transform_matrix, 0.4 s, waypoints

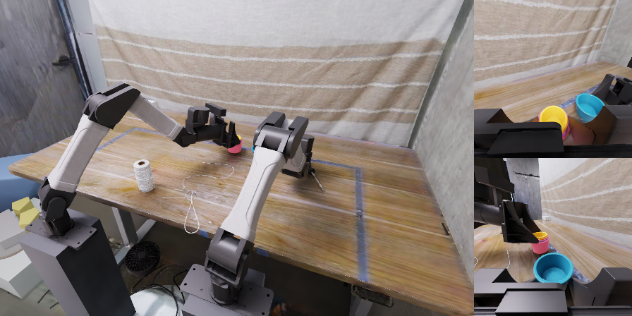R 548 -181 13, 44 89 -7, 90 -44 -2, 59. L 555 -49 62, 86 -46 -21, -47 -88 0, 60. Camera -293 -387 539, 80 30 -53, 35 -94 0
right matrix: 0.049 0.896 0.441 0.548 0.052 -0.443 0.895 -0.181 0.997 -0.021 -0.068 0.013; gripper: 0.059
left matrix: 0.186 -0.470 0.863 0.555 -0.095 -0.882 -0.461 -0.049 0.978 0.004 -0.209 0.062; gripper: 0.060

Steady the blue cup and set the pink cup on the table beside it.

right gripper: 0.053
left matrix: 0.196 -0.465 0.864 0.553 -0.097 -0.886 -0.454 -0.037 0.976 0.006 -0.219 0.055; gripper: 0.054
